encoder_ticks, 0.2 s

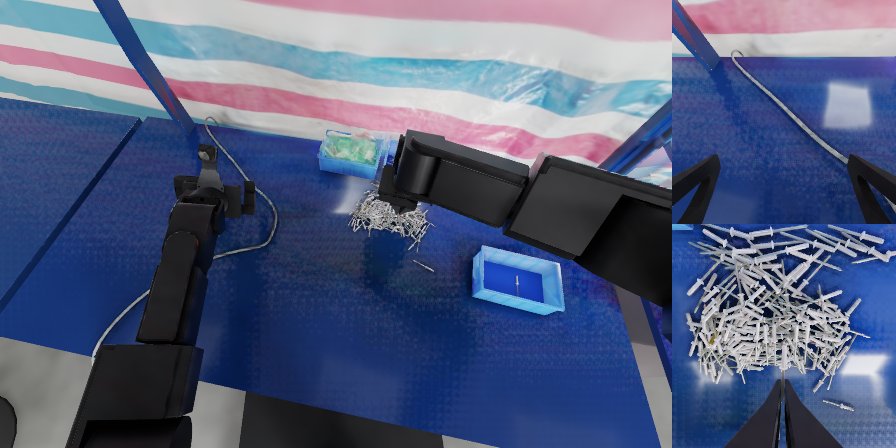R joints -49 20 75 -81 -74 -72 68, 558 -115 63, 0 1 -100, -26 -96 -1, 3. L joints 7 -7 -1 86 0 -1 -34, 616 252 77, 85 5 -52, -1 -99 -13, 99. Torso joints 40. Base. Camera 221 23 584, 50 -1 -86, -1 -100 1
1486,2272,2900,1125,1206,1225,2822,3,2123,1963,2037,3032,2052,2040,1657,99,40,0,0,2048

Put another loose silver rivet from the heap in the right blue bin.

1486,2281,2900,1114,1206,1223,2822,0,2123,1963,2037,3032,2052,2040,1657,99,40,0,0,2048
